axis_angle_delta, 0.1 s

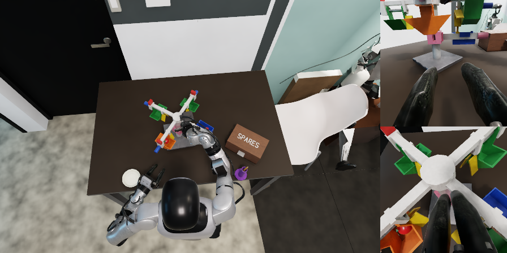R 413 0 214, 71 28 -65, 33 -94 -4, 0. L 232 124 102, 83 -56 -1, -56 -83 0, 30. Camera -102 -7 1198, 45 -2 -89, -4 -100 1

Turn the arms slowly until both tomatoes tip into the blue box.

right position: 1.4 -1.8 -0.2; rotation: -0.35 -0.16 -0.92 4.3
left position: 0.0 0.0 0.0; rotation: -0.49 0.86 0.15 0.1; gripper: 3.0
